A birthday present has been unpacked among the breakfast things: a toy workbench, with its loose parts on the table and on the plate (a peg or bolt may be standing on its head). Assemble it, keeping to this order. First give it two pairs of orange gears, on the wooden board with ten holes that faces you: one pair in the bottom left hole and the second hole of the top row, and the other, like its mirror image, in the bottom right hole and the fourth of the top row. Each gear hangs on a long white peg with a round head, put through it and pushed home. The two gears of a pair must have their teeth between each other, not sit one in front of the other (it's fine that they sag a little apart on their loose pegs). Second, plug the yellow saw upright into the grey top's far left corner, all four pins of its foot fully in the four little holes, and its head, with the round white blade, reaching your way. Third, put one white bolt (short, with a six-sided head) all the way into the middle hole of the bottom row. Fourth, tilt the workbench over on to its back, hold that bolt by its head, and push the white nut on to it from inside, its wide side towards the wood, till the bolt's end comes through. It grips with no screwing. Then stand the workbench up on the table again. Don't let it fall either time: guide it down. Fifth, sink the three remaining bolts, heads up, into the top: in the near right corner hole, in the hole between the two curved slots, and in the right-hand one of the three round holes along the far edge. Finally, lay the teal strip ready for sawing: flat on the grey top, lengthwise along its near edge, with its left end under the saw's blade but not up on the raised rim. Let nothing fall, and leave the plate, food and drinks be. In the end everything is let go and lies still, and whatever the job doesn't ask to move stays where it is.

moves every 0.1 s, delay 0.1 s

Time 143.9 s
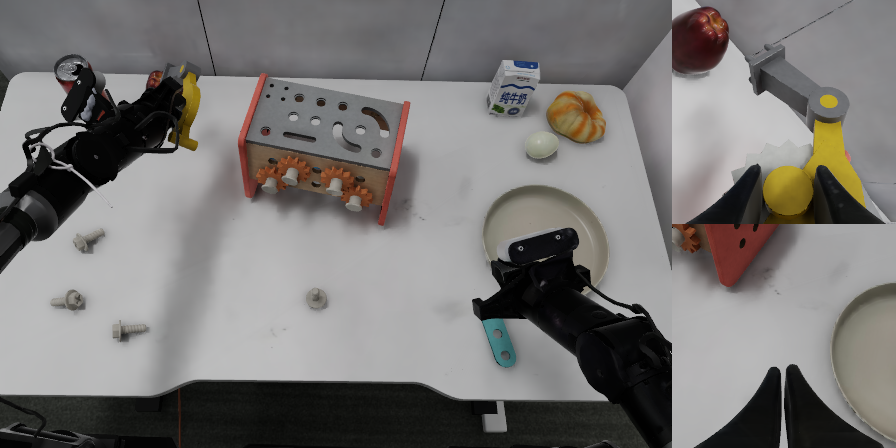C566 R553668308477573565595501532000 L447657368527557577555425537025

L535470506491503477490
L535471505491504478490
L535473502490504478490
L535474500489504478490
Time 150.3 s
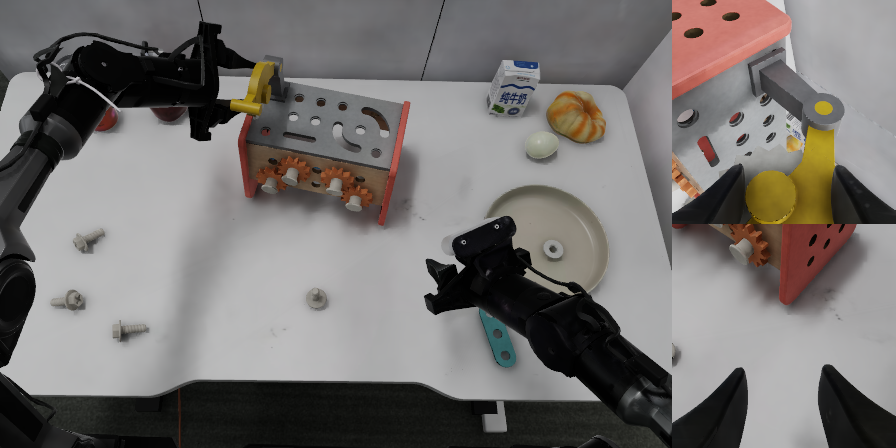C566 R534672312463570560587505548036 L473652370565560547515430570043

R456511500502490503500 L480493497500496500500
R468508501502492502500 L482491498501496500500
R468509499502493502500 L481490498501496500500
R465512496502492501500 L479490497501495500500
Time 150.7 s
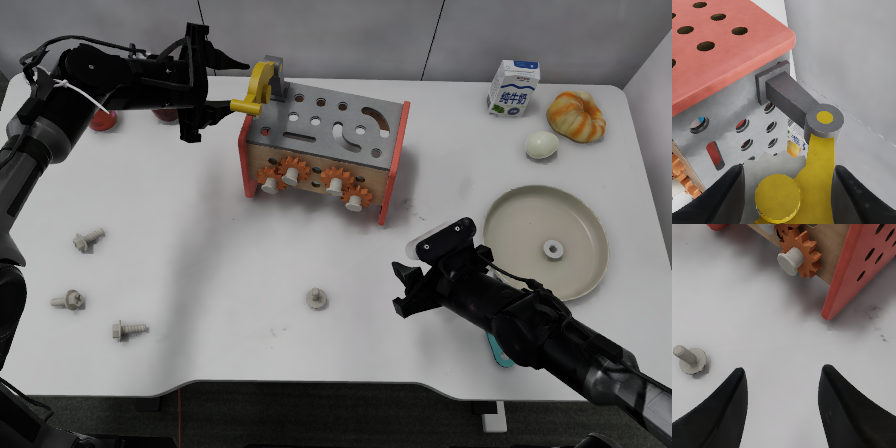C566 R524676313456569558583506556036 L468651369563560549513430570043

R458515494502490501500 L475489496501494500500
R468511496502493501500 L480490497501495500500
R469512494502494501500 L488493498501497500500
R468513491503494501500 L494495499
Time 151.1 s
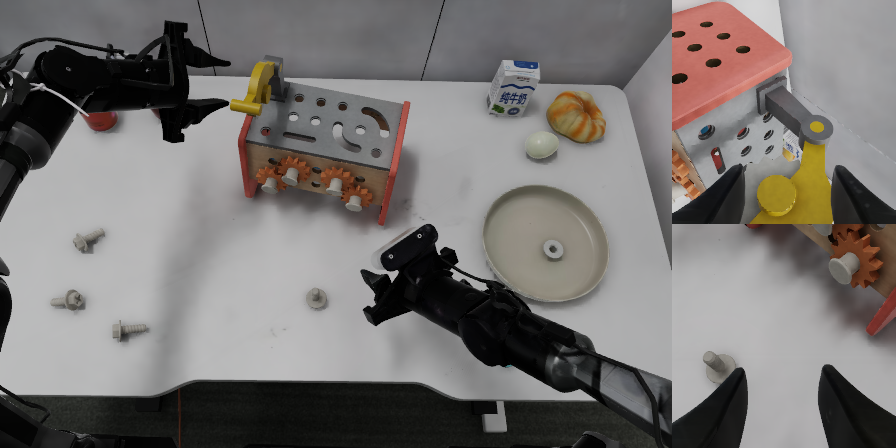C566 R513681311451568554577506563036 L463649369561560552510429570043

R467515490503493500500 L496497499
R472513492503494500500 L496496499
R477511492503495500500 L496496499
R480509492503495500500 L497497500
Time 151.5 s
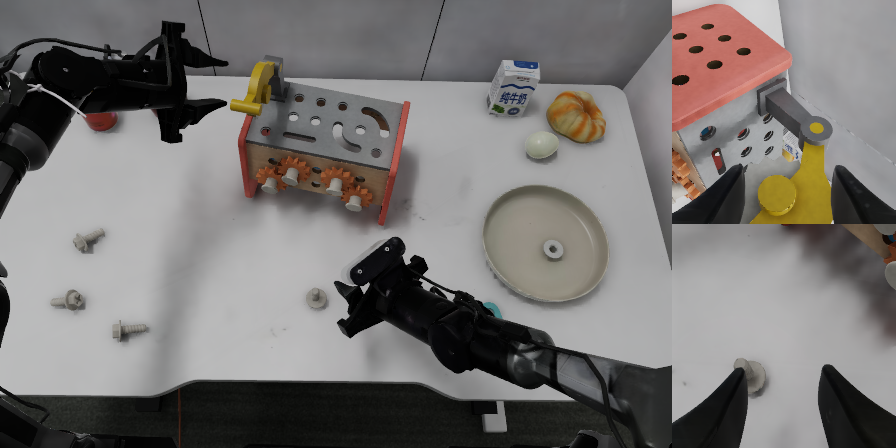C566 R504686309447567552573504568036 L462649369561560552510429570043

R483508493502496500500 L498498500
R487507494502497500500
R489505495502497500500
R490504495
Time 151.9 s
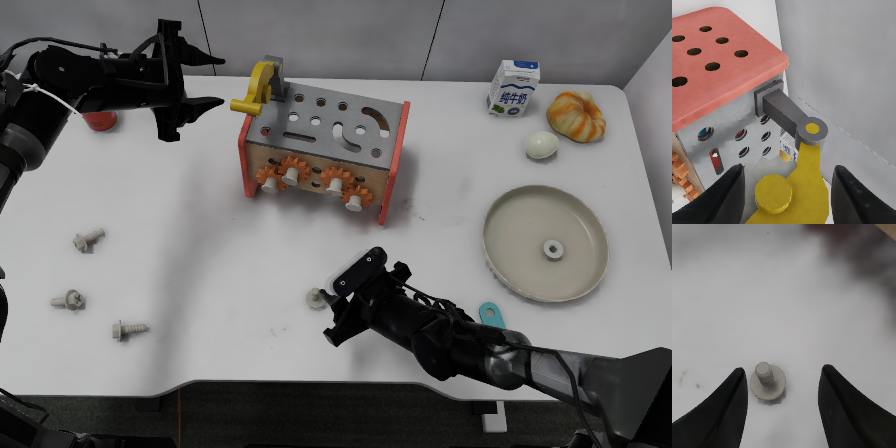C566 R500688307446566552571503571036 L462648369560560553509429570043

R491504495
R491505495501498500500
R491504495501497500500
R493503496
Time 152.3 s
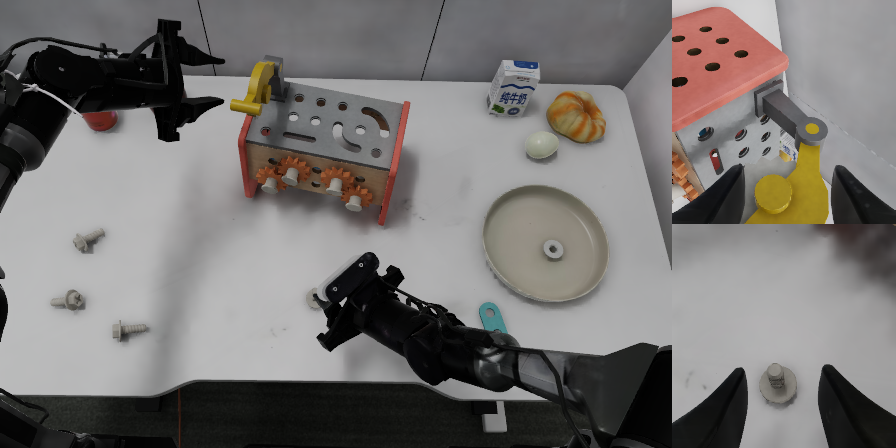C566 R498690306445566551570502571036 L462648369560560553509429570043

R495501497
R496500498
R497499498
R497500498
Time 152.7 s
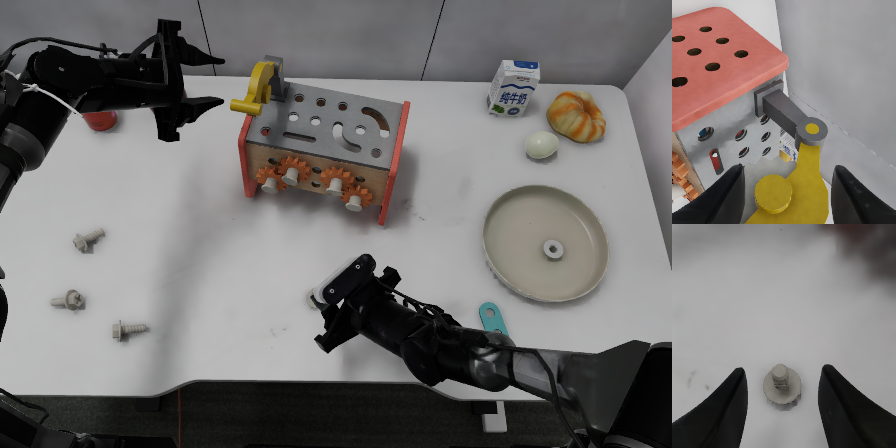C566 R497690306445566551570502572036 L462648369560560553509429570043

R497500498
R498500498
hold
hold
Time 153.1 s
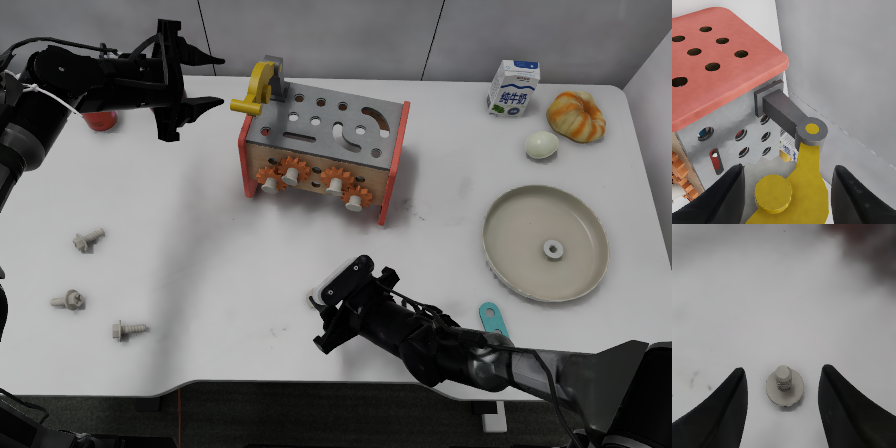C566 R496690306444566551569502573036 L462648369560560553509429570043

hold
hold
R498511502499501498500
R496519504498501496500
R496523505497501496500
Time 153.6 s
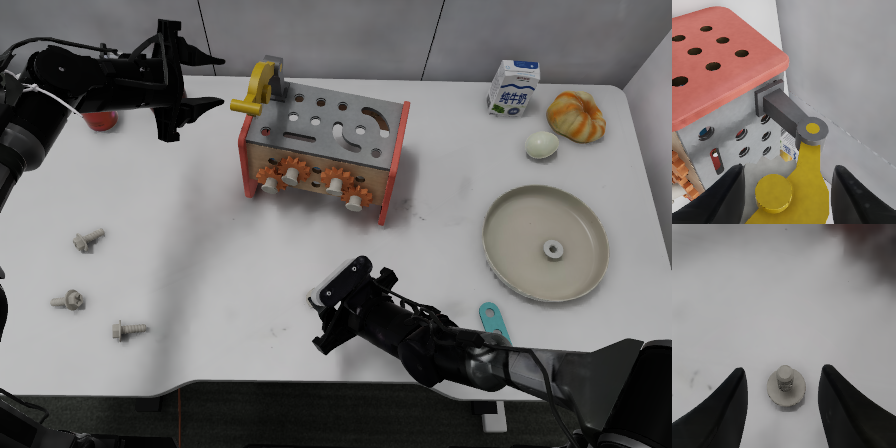C566 R496693306445567550568501573036 L462648369560560553509429570043

R497515504498501497500
R498512504
R498511505499501498500
R498511505
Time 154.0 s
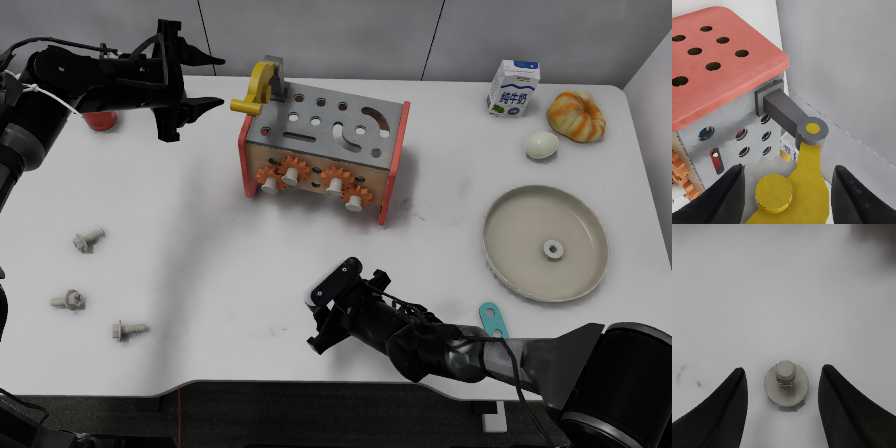C566 R495698307448570549569501573036 L462648369560560553509429570043

R498510504499501498500
R499506503
R500506503
R500506504499501499500
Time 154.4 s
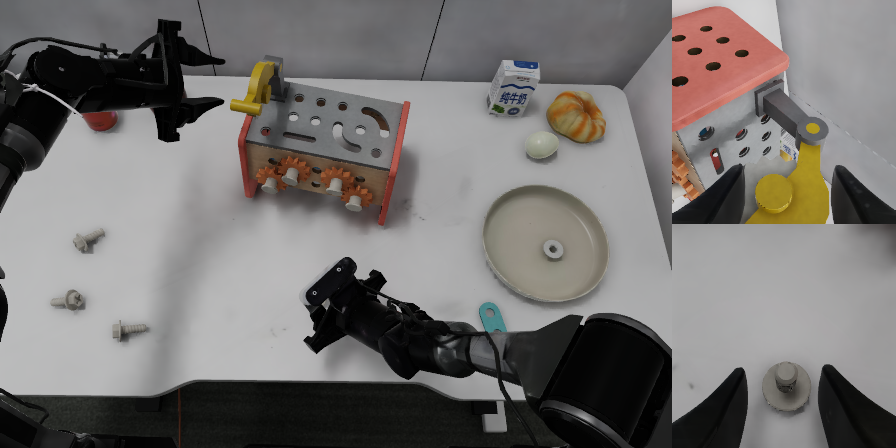C566 R494701307449571548569500573036 L462648369560560553509429570043

R499508504
R499507504499501499500
R500504502
R500501502
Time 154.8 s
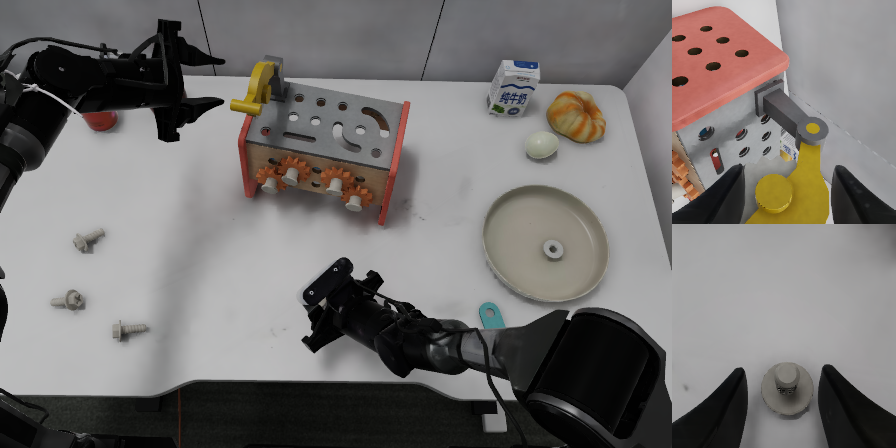C566 R493703308450572547569500573036 L462648369560560553509429570043

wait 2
R501501501
R501501501
hold
R501500501499500500464
R501500501499500500464
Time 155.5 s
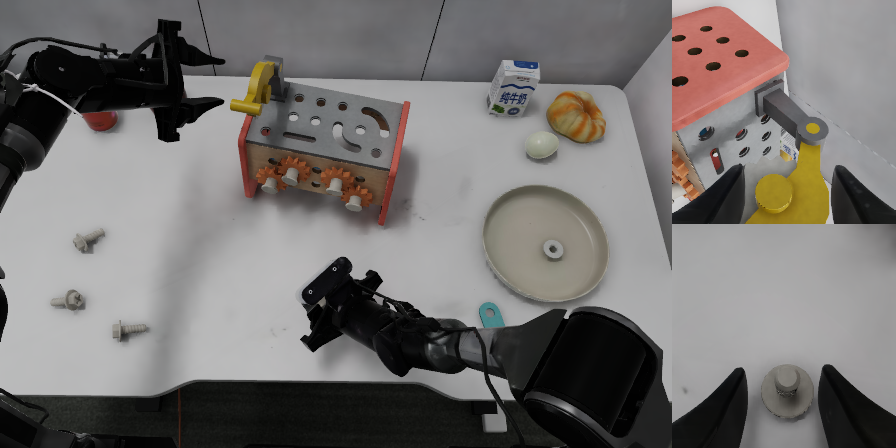C566 R493703308450572548569500572021 L462648369560560553509429570043

R501500500499500500479
R501501499499500499492
R501501499500500499492
R501501499500500499492
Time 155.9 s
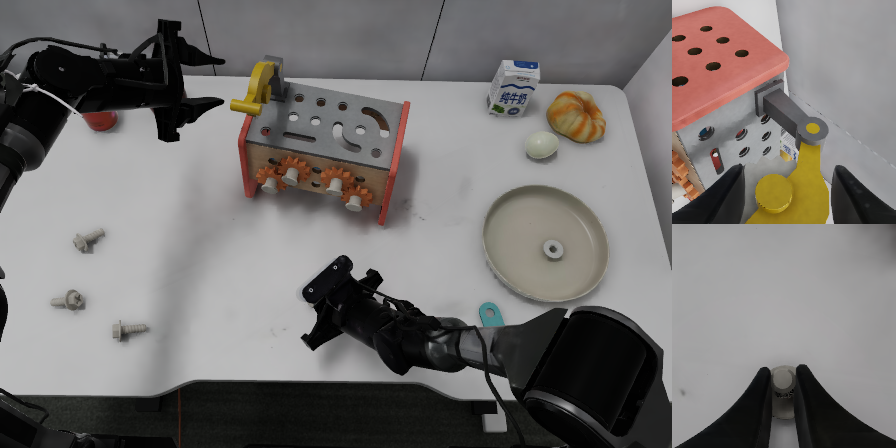C566 R493703309450572548569500572010 L462648369560560553509429570043

hold
hold
hold
hold
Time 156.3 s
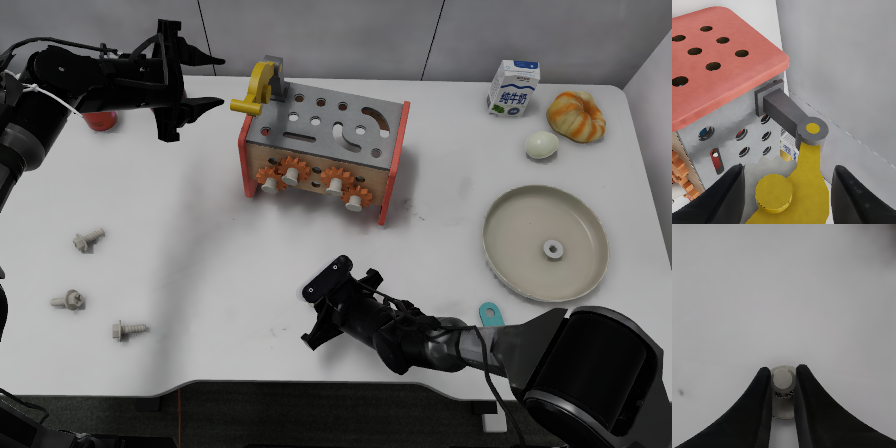C566 R493703309450572548569500572010 L462648369560560553509429570043

R504485496500500503492 L496490494505498501500
R509469493501501506492 L492480489510496502500
R507462497495506508492 L490470480516495505500
R503464503490510509492 L490465474520495507500
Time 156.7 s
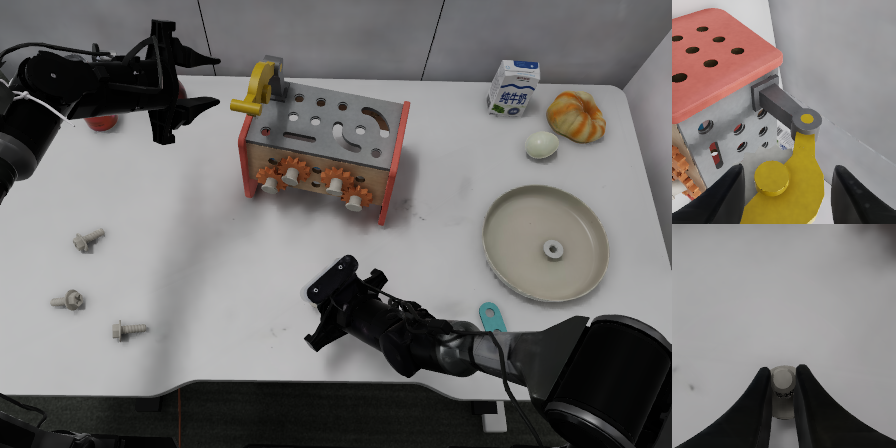C566 R495696307448570548570503572010 L460643365558556559509424564043

R499473507485512508492 L495467469521496507500
R496477508485511508492 L501471467520498507500
R495481507488508506492 L504478472516499506500
R495480505488507506492 L506483471515501506500
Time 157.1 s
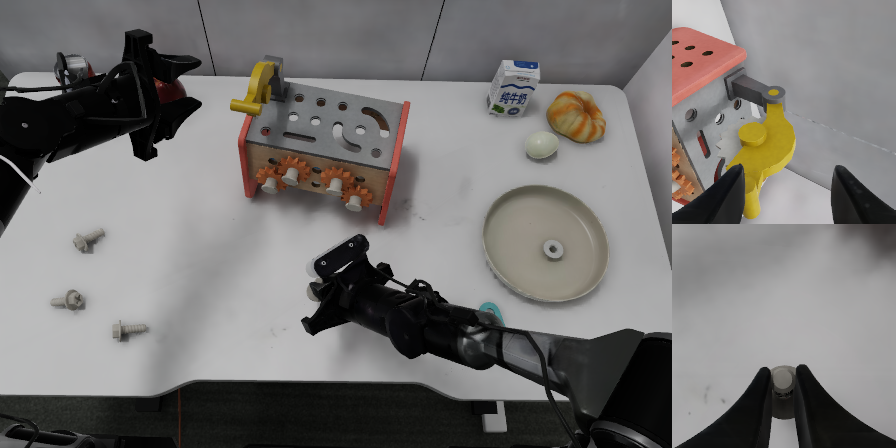C566 R494689309447574542577520561010 L458631354553545572513412546043

R494477505487508507492 L508485467515502507500
R494477504488508507492 L508487468514502507500
R494475503488507507492 L510488466514503506500
R494473502488505507492 L510491465515504507500
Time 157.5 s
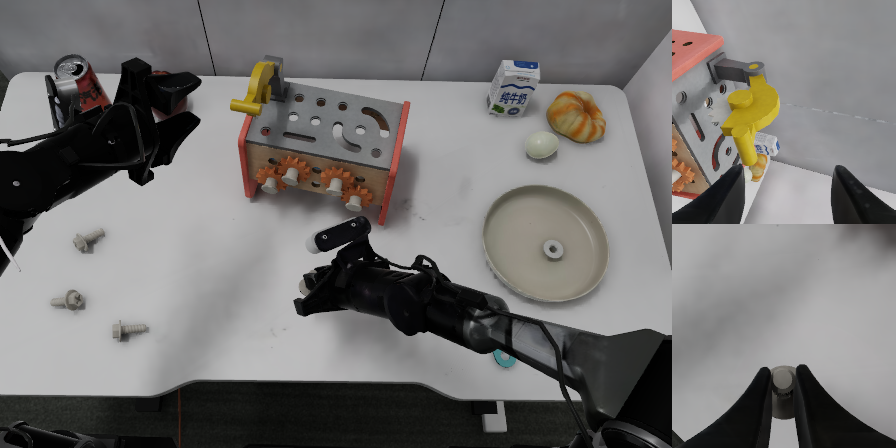C566 R492684309445576536579533551010 L461625343553536577519407531043

R494473502489505507492 L510494467514504507500
R493469500487505509492 L510495466515505507500
R493466499486505510492 L510496463515506506500
R494468498487504509492 L509498467513505506500
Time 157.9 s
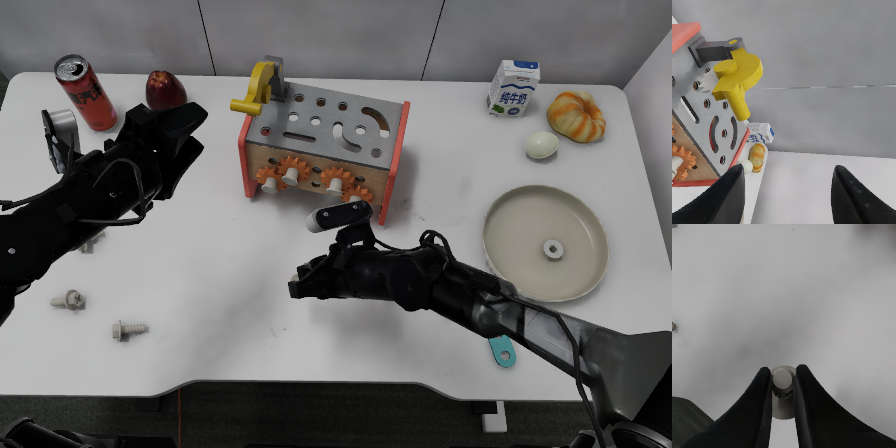C566 R489675309441576527578547541010 L464622330557527578528405513043

R494463496487502509492 L509500466514506506500
R493458494486502510492 L509501464515507506500
R494462494488501509492 L507503469513506506500
R496460492488500509492 L506505472512506505500
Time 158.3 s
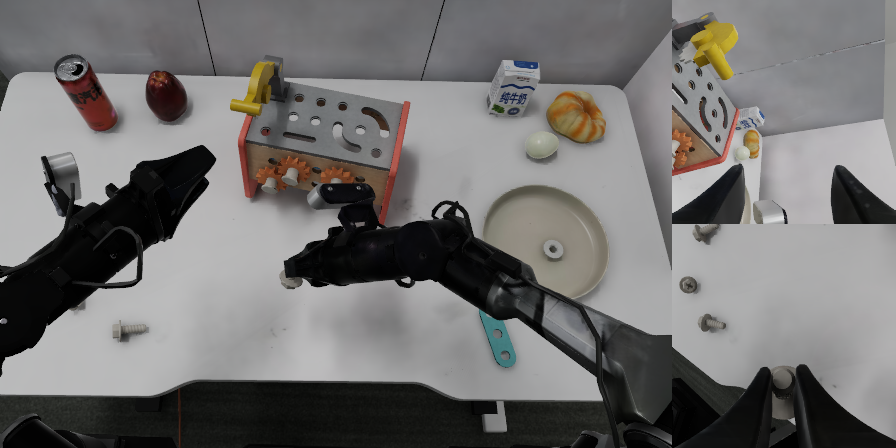C566 R487664308434573517574559532010 L467621318562518576533406495043

R497458491488499510492 L506506472512506505500
R497456490488499510492 L506507472512506505500
R499454488489498510492 L506509474513506505500
R500453487490498509492 L506510475513507506500
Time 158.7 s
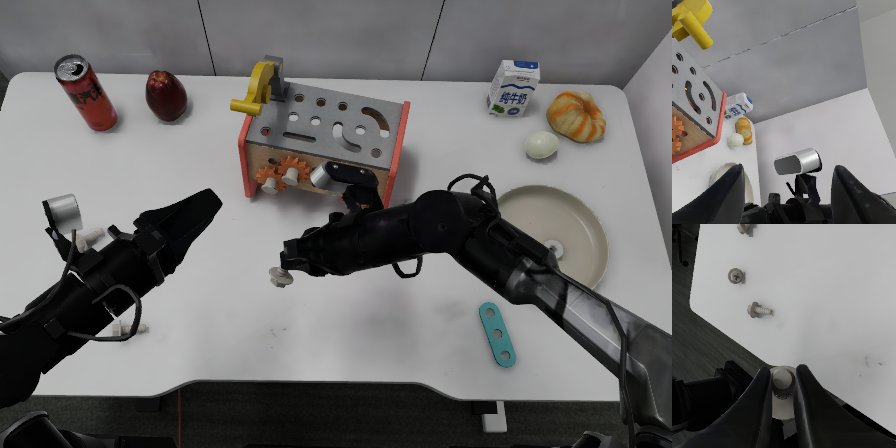C566 R485652305426567507567570525010 L470622307568511573535408481043

R501453486490497509492 L506510475514507506500
R503452484490496509492 L506512474515508507500
R505454483490495509492 L507514473516508507500
R505463486493496507492 L505512479514506506500
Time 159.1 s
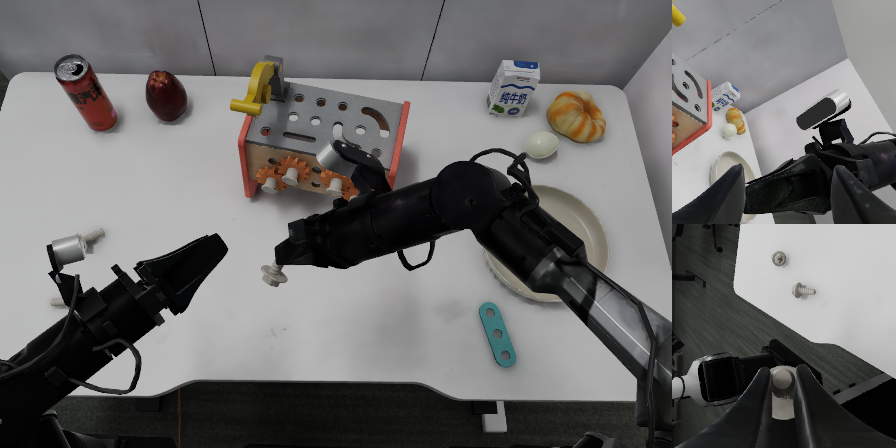C566 R485637300420560497558579520010 L472625298575504566537415463043

R503477492496498505492 L506515481514505508500
R502488497 L506515483515504508500
R501493500 L504515487513503507500
R501494501 L503515491512501507500
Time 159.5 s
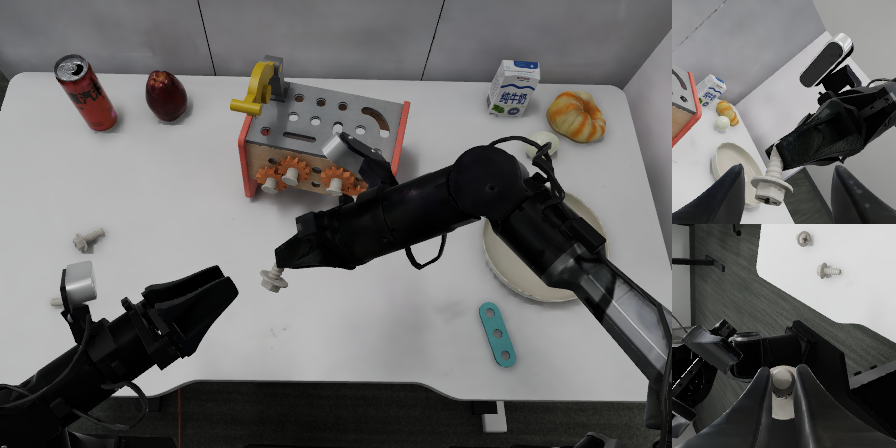C566 R486633298418557492555581519010 L474630291579500561539424448043

R501494501 L503514493511500508500
R501495501 L503513494511500508500
R501496501 L503514497509499508500
R500498501 L503513498507499506500
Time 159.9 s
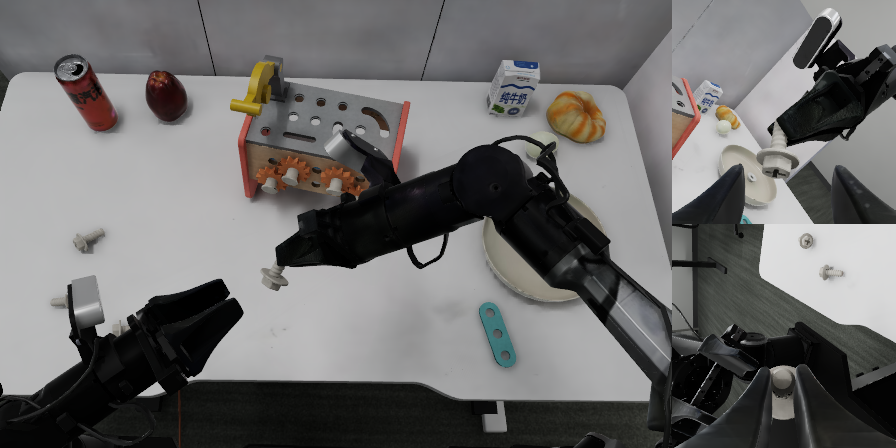C566 R486632298418556493555582519010 L475632288580497559543433439043

L503512499507498507500
L503513499507498507500
L502514499508497508500
L501513500507498507500
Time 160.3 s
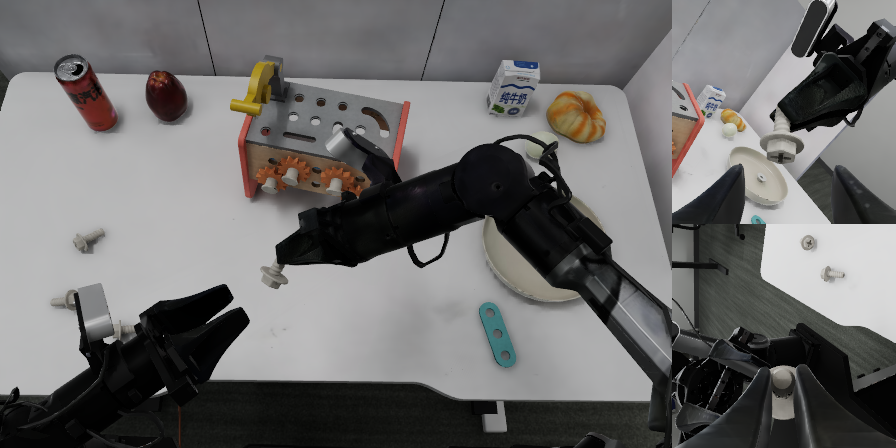C566 R486631298418556493554582519010 L476634287580497560546440435043

L500510501504498506500
L500507501502499504500
L500506502502498503500
L500505501
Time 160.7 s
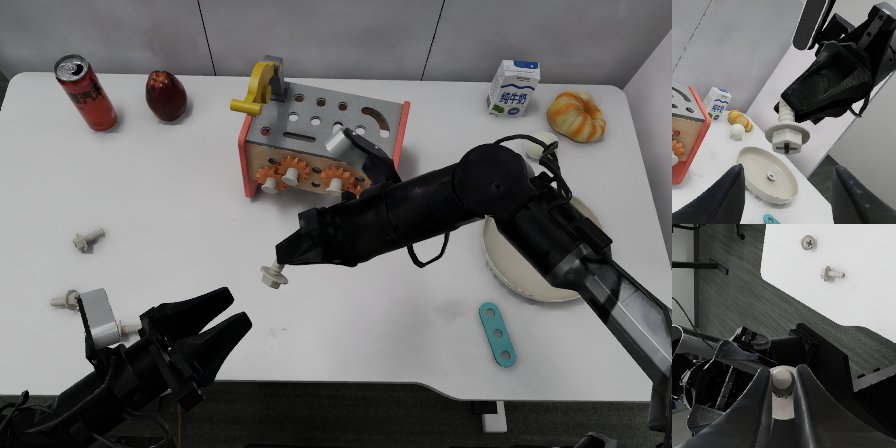C566 R486631298418556493554582519010 L476636287580497560548443433043

L500505501
L500505501
L500504501
L500502500
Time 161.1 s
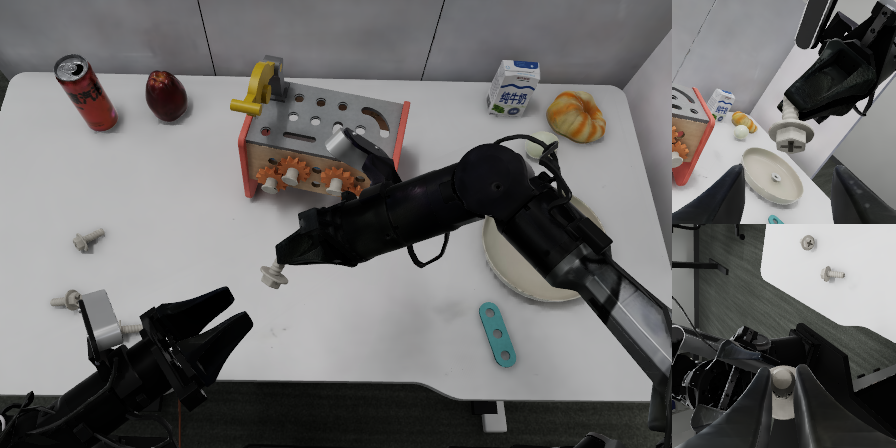C566 R486631298418556493554582519010 L476637287579498561550445434043

hold
hold
hold
hold
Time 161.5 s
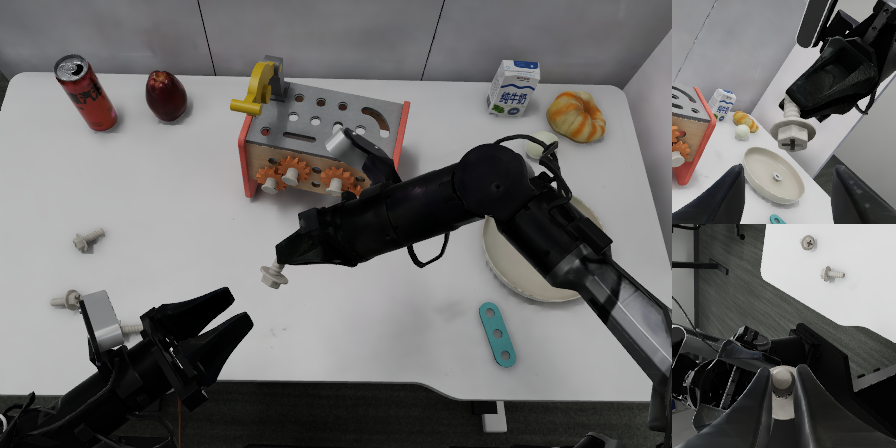C566 R486631298418556493554582519010 L476637287579498561550445434043

L503500501500501500490
L506501503500502500490
L509501504499503499495
L511501503499504499500
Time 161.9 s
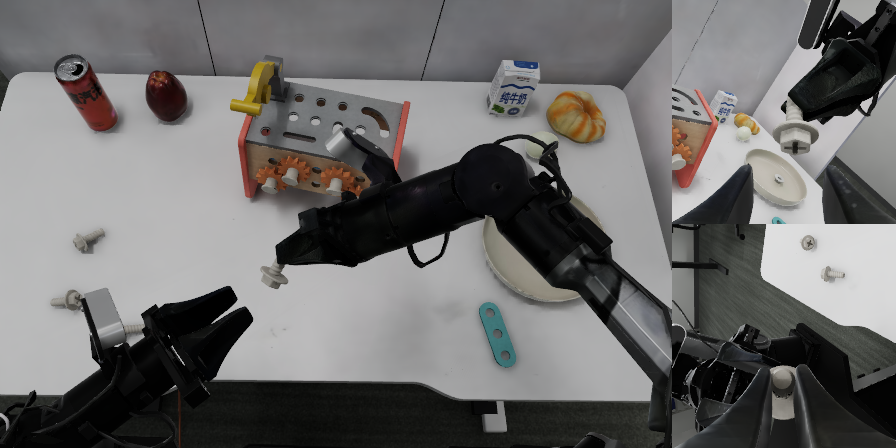C566 R486631298418556493554582519010 L477637289579498561550445433034

L511500502499504499500
L511499502499503499500
L511498503
L511497505499502499500
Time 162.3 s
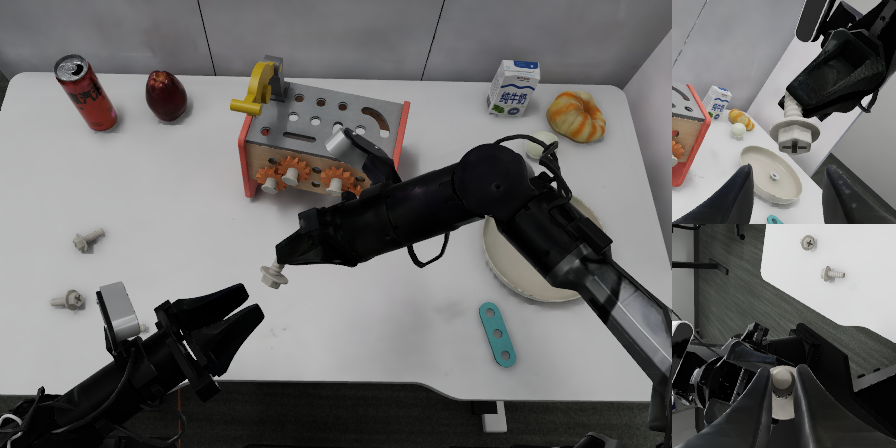C566 R486631298418556493554582519010 L480639289581499559549445432034

L510494506
L510494506
L508494505
L508494505
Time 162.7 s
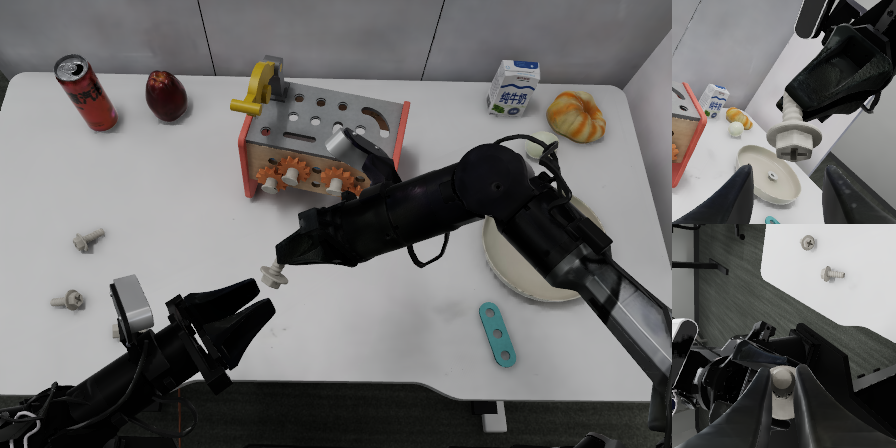C566 R486631298418556493554582519010 L483638291581499559548444432034

L508494506
L509494506
L506494505
L504493503
